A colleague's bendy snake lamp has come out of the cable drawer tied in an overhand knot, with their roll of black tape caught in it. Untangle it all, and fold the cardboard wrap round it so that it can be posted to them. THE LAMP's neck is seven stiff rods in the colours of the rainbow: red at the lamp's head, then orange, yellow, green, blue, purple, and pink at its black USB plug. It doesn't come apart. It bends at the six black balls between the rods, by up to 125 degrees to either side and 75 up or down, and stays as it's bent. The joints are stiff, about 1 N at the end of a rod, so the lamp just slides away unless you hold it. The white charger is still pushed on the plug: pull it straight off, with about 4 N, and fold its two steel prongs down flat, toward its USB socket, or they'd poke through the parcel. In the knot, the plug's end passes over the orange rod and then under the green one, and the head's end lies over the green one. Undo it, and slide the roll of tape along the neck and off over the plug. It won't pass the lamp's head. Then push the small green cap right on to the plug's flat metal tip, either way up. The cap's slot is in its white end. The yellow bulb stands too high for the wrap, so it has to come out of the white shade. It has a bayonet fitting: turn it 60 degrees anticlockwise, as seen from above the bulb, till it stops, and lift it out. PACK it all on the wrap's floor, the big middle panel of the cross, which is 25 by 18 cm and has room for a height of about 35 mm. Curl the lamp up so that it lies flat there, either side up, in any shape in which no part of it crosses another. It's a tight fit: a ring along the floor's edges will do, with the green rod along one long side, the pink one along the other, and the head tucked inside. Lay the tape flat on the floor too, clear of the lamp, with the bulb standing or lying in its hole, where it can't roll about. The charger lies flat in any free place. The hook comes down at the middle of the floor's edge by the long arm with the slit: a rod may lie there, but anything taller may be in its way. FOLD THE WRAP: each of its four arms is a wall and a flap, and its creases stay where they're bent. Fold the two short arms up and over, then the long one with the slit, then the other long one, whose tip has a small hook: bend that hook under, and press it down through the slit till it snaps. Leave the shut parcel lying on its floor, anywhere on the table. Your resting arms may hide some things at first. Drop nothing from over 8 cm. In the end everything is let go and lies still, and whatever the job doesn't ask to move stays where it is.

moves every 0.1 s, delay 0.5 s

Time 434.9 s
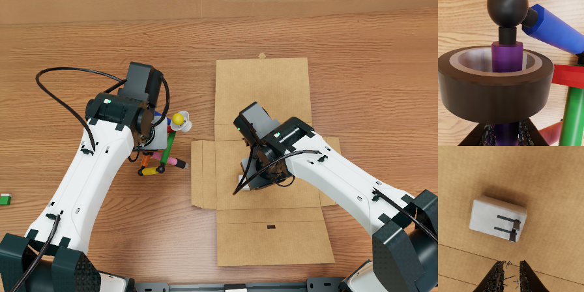C569 R520704303493600501595506531007 L459686318492597524600507503014

R497504502502504500500
R498506500501502499500
R500507497
R502509495
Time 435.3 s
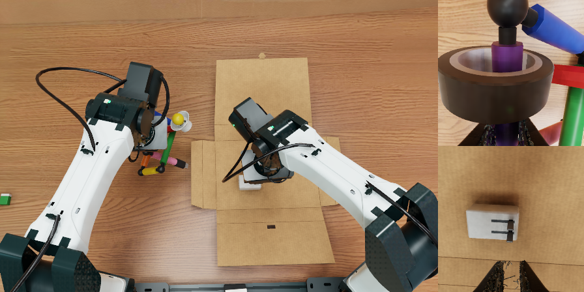C569 R520703305497600500599503511007 L459686318492597524600507503014

R503511494499501497500
R504512493498501497500
R503510494499501497500
R502506495
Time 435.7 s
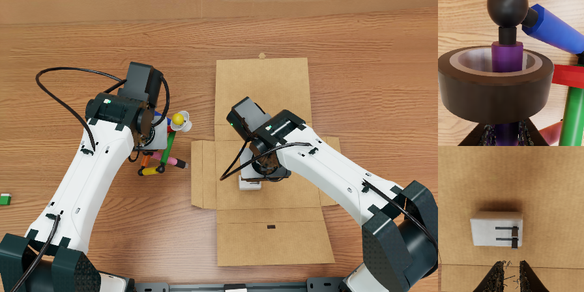C569 R519704306496600502600504508007 L459686318492597524600507503014

R502503495
R502503496
R502503496
R502503496
